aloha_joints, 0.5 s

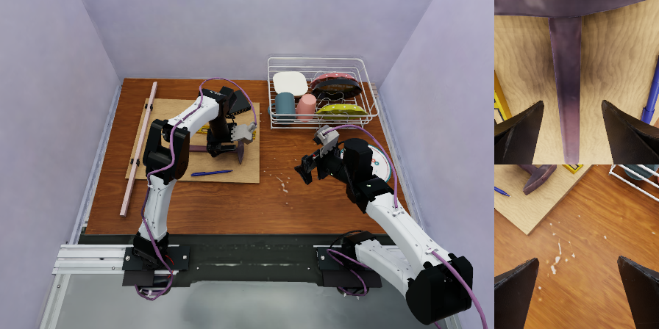R joints 18 52 32 -8 -20 -9, 271 -164 167, 70 56 -44, 63 -78 0, 86. L joints -25 129 107 -67 8 67, 393 137 39, -4 -15 -99, -100 3 4, 62. Camera -184 51 936, 49 -3 -87, 0 -100 3
[-0.438, 2.258, 1.873, -1.172, 0.141, 1.178, 0.72, 0.310, 0.903, 0.563, -0.141, -0.346, -0.161, 1.00]

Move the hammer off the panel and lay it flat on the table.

[-0.437, 2.259, 1.857, -1.135, 0.146, 1.183, 0.72, 0.310, 0.903, 0.563, -0.140, -0.346, -0.161, 1.00]
